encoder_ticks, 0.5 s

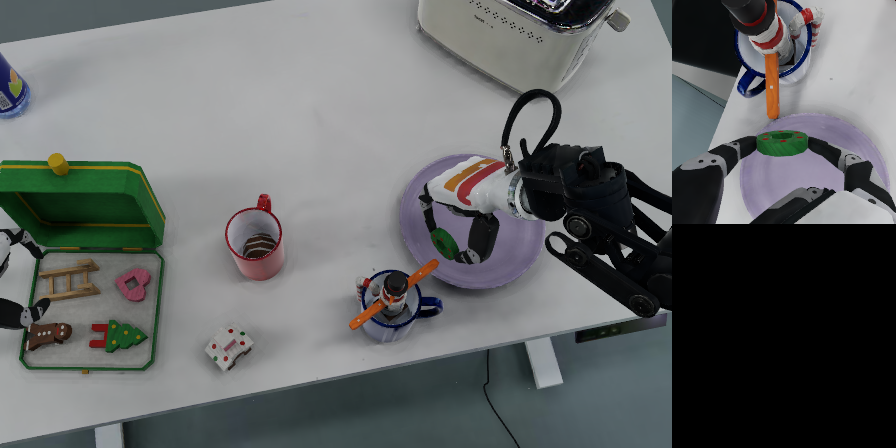R joints 64 -41 20 82 -77 37 -14, 429 -177 116, -29 23 -93, 89 43 -17, 41, tips -8 100 205, -9 163 210, -16 119 145, -37 124 145, -55 128 144. L joints -45 57 -25 -77 83 -6 -2, 470 320 114, 1 -42 -91, 100 -5 4, 54, tips -16 108 186, -13 188 188, 1 134 131, 21 141 129, 39 150 128. Camera 148 9 948, 37 -7 -93, -18 -98 0
2781,1579,2279,2982,1172,2471,1889,41,-8,100,205,-9,163,210,-16,119,145,-37,124,145,-55,128,144,1538,2693,1761,1172,2993,1981,2020,54,-16,108,186,-13,188,188,1,134,131,21,141,129,39,150,128

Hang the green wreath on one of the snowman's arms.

2768,1575,2274,3008,1171,2459,1867,0,-8,99,205,-9,164,210,-16,119,145,-37,124,145,-55,128,144,1525,2679,1769,1213,3003,1963,2018,61,-16,108,186,-13,187,188,1,134,131,21,141,129,39,150,128
